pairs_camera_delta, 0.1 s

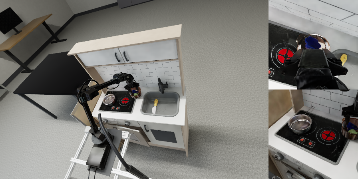R -4 -2 979, 30 49 82, 95 -25 -20, 45. Camera 766, -32 -62 -72

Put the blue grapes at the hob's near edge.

position x=-1 y=+2 z=+0 rotation rx=-0.6 ry=-0.1 rz=-0.3 grip=+1
